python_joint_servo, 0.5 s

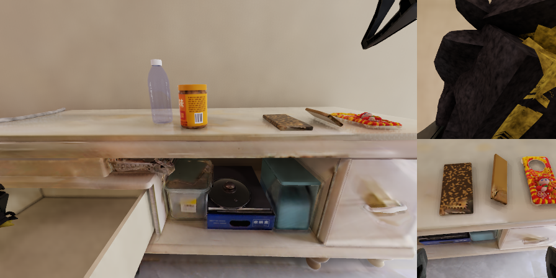R joints -14 56 64 -44 -8 -6, 296 -269 167, 81 -6 -59, -7 -100 0, 97. L joints 47 130 77 -25 4 -45, 311 530 -194, 20 12 -97, 98 0 20, 46. Camera 54 -6 105, 95 3 -32, 3 -100 -2
right.servo_j([-0.243, 0.977, 1.117, -0.775, -0.136, -0.103])
right.gripper.move(0.097)
left.servo_j([0.814, 2.265, 1.348, -0.429, 0.070, -0.780])
left.gripper.move(0.046)

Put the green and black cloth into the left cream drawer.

right.gripper.move(0.098)
left.servo_j([0.861, 2.520, 1.482, -0.350, 0.044, -0.728])
left.gripper.move(0.004)
